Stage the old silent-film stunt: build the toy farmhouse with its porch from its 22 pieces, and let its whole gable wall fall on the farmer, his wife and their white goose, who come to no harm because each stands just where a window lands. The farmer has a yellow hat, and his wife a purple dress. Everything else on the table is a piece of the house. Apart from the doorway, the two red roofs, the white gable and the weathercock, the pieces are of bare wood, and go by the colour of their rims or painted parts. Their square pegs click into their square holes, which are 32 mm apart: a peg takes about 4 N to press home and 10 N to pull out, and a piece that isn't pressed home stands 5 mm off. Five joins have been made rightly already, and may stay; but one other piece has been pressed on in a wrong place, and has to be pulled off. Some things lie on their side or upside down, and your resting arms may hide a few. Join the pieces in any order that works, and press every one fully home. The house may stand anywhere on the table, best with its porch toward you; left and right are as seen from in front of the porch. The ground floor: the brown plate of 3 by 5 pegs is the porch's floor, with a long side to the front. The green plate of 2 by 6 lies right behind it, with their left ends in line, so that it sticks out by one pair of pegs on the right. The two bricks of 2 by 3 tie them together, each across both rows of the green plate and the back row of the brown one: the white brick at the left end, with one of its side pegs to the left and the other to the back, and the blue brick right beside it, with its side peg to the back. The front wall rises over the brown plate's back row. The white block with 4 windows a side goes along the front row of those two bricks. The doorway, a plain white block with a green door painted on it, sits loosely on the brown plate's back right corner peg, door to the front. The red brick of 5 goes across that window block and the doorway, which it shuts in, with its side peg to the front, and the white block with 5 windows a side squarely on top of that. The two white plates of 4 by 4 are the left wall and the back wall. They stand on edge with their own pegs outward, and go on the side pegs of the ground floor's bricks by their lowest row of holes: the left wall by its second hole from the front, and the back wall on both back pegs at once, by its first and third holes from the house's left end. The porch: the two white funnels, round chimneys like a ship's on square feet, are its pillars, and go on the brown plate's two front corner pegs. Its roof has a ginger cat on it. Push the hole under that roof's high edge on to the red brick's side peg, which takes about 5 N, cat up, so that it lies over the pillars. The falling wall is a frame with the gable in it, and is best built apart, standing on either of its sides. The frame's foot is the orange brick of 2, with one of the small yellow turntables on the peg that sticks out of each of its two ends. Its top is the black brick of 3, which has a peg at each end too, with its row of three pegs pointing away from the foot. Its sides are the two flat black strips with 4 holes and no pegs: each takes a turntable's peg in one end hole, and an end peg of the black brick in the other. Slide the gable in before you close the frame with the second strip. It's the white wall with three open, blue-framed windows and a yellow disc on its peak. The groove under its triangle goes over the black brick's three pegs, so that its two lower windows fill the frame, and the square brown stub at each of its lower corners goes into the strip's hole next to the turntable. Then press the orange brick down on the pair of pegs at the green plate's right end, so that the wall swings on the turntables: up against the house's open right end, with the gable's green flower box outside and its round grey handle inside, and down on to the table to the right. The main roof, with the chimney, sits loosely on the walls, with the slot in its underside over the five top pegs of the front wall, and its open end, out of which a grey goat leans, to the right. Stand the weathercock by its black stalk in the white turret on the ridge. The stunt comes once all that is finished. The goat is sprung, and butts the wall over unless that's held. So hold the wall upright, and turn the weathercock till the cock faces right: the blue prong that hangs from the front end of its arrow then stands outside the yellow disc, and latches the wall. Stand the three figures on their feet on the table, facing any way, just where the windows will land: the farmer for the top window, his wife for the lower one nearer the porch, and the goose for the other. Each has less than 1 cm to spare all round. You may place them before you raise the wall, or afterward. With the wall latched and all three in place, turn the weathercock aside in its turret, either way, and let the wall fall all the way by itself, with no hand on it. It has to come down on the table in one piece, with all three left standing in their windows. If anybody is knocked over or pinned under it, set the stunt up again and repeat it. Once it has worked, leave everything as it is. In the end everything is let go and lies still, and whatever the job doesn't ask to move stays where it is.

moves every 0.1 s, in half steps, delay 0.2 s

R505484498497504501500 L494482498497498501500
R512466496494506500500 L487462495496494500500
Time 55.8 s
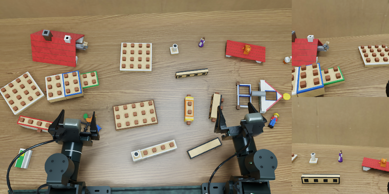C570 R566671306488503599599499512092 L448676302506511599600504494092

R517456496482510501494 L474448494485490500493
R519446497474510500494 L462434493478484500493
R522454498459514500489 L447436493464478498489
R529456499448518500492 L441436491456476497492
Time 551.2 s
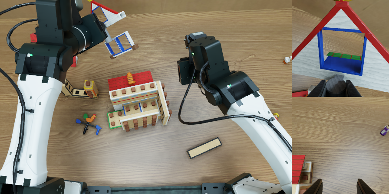C570 R527660337481572567597502525034 L466634349533560573579441514018

R382512498505478498500 L405492478508460445490
R383514490505480498500 L411514469511464448490
R382514486505480498500 L418530463514466452490
R384516477504480500500 L428544450515470454490
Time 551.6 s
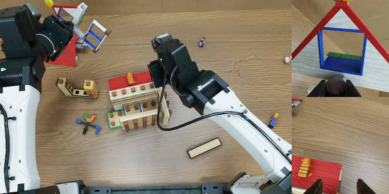C570 R505660336468569565591503542034 L445638351526550582555422530018

R385516474506480500500 L433548442516472457490
R388520466506480500500 L442552432516474457490
R389522460504480500500 L448552426517476459490
R393522455504482500500 L461554423518478462490
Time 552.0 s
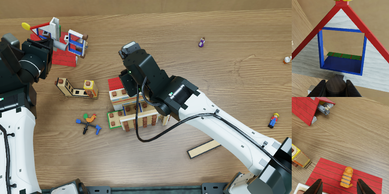C570 R483661329456566561583503556034 L428651345517539591532411532018

R393524451504482500500 L470554422517482466490
R400528449504484500500 L482548434514486471490
R406534450504484500500 L491542449512490477490
R427540461505490498500 L499540471506496481490
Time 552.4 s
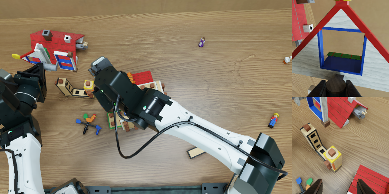C570 R466663320447564556575504566034 L419664334509529595514405528018

R443542470503492497500 L502544486501498483490
R474556485501498492500 L503526497498502488490
R494572493498502488500 L504516500499502491490
R506564500498504488500 L502492501503502499490
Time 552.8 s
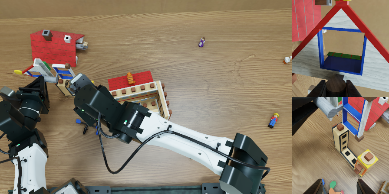C570 R451668310440562550567504575034 L417675328507527596502404527018

R512562503497504486500 L503486499503502503490
R511552505498504488500 L503486499
R511544505498504488500 L503486499
R511544505498504488500 L502484501
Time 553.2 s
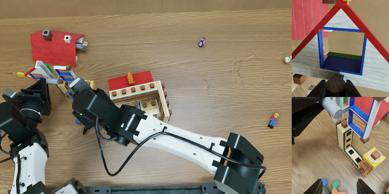C570 R450671309440562550566504575034 L417678328507528596500404528019

R511542505498504488500 L502484501
R511542505498504488500 L502484501
R509542504498504488500 L502484501
R511542505498504488500 L502484501
R511542505498504488500 L502484501
R511542505498504488500 L502482501506502502490
R511542505498504488500 L502482501506502502490
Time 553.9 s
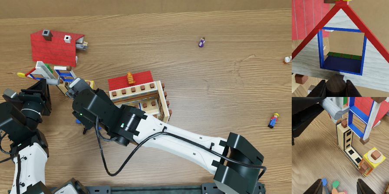C570 R450671309440562550566504575034 L417678328508528596500404528019

R511542505498504488500 L502482501506502502490
R509540504498504490500 L500482500
R507530503499502493500 L499482502
R506514502 L499482502
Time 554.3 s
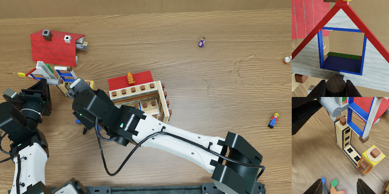C570 R450673309441563550567503574034 L418678328508528596500404528019

R504504502 L499482502505500504490
R504502502 L499484502
R504502502 L499482502
L499482502
L499482502
L499482502
L499482502
L499484502
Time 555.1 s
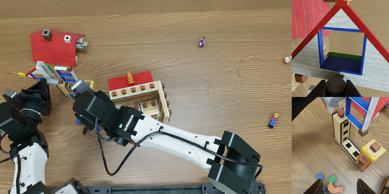C570 R451676309443565550567502574034 L418678328508528596501404528019

L499490502
L499492502
L499494502
L499494502
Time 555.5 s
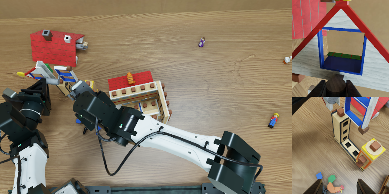C570 R451676309443565550567501574034 L418677328508527596501404527019

L500498500
L503504499
L503506499
L503508499
L503512497
L503514497
L503514497
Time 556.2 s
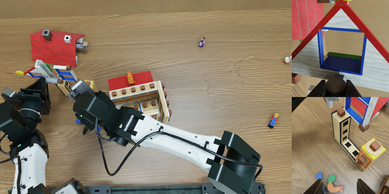C570 R451677309443565550567501574034 L418676328508525596503403525019

L503514497
L503514497
L503514497
L503512497
L501508498
L500506500
hold
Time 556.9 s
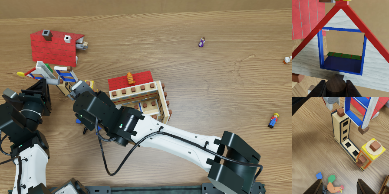C570 R451677309443565550567501574034 L418677327508526596502403526019

hold
L498504499
L498504499
L500504500
hold
L500504500
L498504499
L498504499
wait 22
L499504502
L499508502
L500510500
L500510500
L500508500
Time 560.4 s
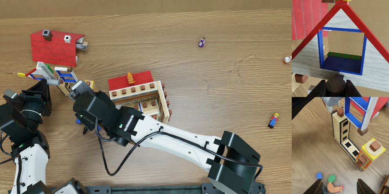C570 R451677309443565550567501574034 L418678327508527596502404527019

L499508502
L499508502
L500510500
L500510500
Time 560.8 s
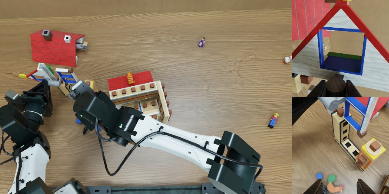C570 R451677309443565550567501574034 L418680327508527596502404527019

L500510500
L500510500
L500512500
L500508500
